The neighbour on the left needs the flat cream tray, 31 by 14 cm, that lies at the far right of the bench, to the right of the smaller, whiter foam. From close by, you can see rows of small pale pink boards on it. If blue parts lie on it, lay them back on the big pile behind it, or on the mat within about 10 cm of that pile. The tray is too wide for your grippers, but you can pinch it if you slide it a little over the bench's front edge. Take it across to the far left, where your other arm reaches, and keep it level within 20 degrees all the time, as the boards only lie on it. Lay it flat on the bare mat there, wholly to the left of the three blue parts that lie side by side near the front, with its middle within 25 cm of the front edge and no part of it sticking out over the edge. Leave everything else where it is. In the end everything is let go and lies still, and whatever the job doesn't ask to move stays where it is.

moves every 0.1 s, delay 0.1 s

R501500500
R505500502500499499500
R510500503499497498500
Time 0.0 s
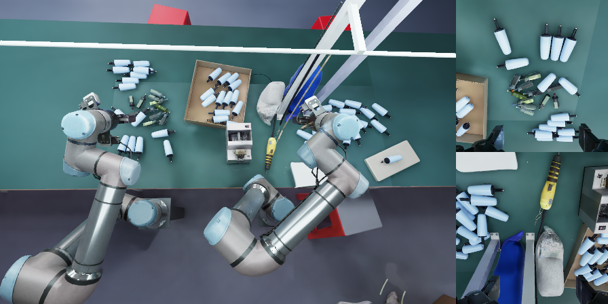C575 R597722347499588547400499501088 L405723346498589546400499498087

R518500506498495496500
R526500508498492495500
R534500510497490493500
R542501512496488492500
R550502514495486490500
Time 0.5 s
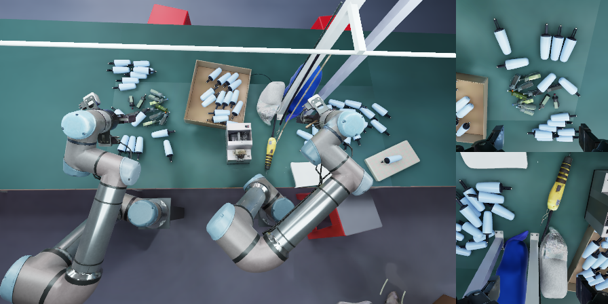C575 R602723349500589545400502495088 L405723346498589546400499498087

R558504515495484489500
R565506515494481488500
R572508515493479488500
R579511514492477488500
R585514513492476487500
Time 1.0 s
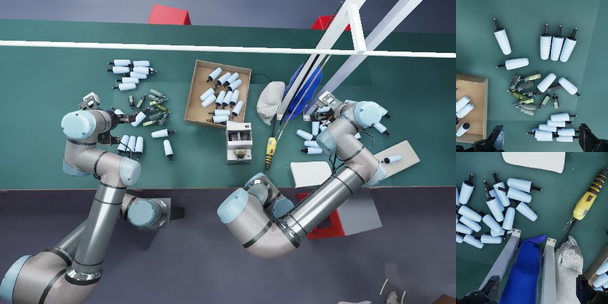C575 R620724354503591541403513477088 L405723346498589546400499498087

R591518511491474487500
R596521509491473487500
R600526506490472488500
R603530503489470488500
R606534500489469489500
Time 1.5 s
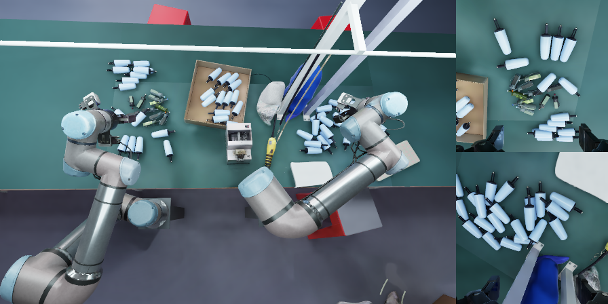C575 R646729358505594534416522451088 L405723346498589546400499498087

R608539496489468490500
R609543491488468490500
R610548487488467491500
R609552482488467492500
R608556478489467493500
